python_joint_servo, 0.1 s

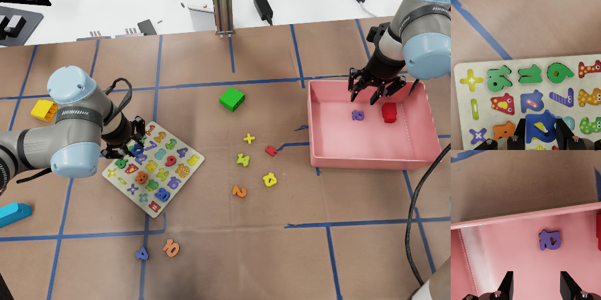R joints 77 -63 91 -112 -87 1, 630 -375 107, -9 8 -99, -25 -97 -5, 48. L joints -86 -106 -115 -47 88 -44, 533 266 79, 4 -4 -100, 74 -67 5, 33. Camera 186 -21 808, 41 4 -91, -4 -100 -6
right.servo_j([1.335, -1.097, 1.581, -1.958, -1.521, 0.009])
right.gripper.move(0.048)
left.servo_j([-1.505, -1.851, -2.002, -0.820, 1.534, -0.767])
left.gripper.move(0.033)

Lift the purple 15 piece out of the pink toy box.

right.servo_j([1.322, -1.058, 1.704, -2.228, -1.571, -0.153])
left.servo_j([-1.505, -1.953, -2.006, -0.748, 1.566, -0.830])
left.gripper.move(0.000)
